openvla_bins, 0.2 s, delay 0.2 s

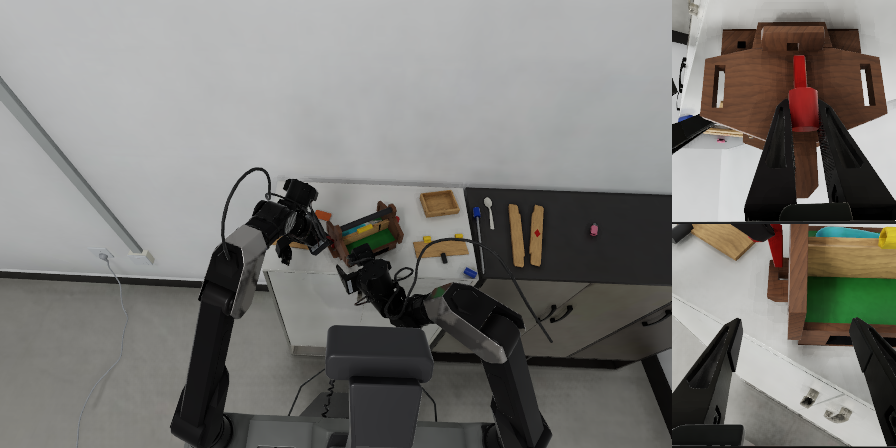R 40 99 968, -41 -41 81, 89 -38 26, 69. L -20 42 991, 52 25 81, -43 -75 51, 16. Camera 927, 0 -56 -83

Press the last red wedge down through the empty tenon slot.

128 128 128 128 128 128 168 128 128 127 128 128 128 0
